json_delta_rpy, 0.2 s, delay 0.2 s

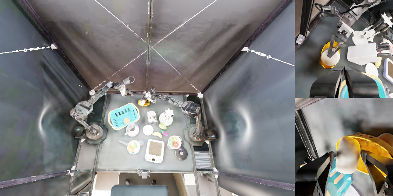R 316 32 72, 9 73 -67, -15 -66 -74, 49. L 309 133 214, -11 -80 -59, -83 -25 50, 0. Camera -206 19 1243, 43 -2 -90, 1 -100 3

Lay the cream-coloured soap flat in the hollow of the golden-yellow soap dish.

{"right": {"position": {"x": -0.1, "y": -8.8, "z": 10.0}, "rotation": {"roll": 0.1, "pitch": 0.0, "yaw": 0.0}, "grip": 0.90}}
